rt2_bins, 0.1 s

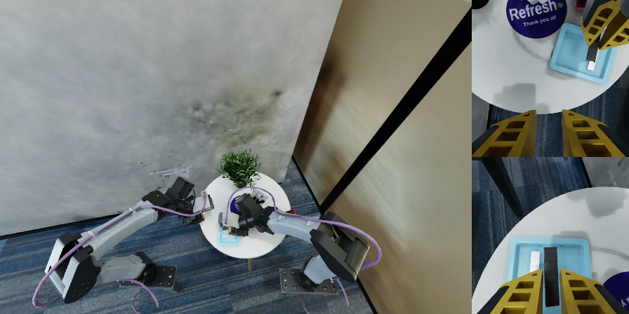R 177 -1 61, 3 66 -75, 100 3 7, 12. L 211 114 115, 17 -47 -87, -94 -33 -1, 20. Camera -110 -50 884, 64 3 -77, 3 -100 -2

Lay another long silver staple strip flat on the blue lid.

0 127 127 124 126 129 128 243 128 128 128 128 128 128 204
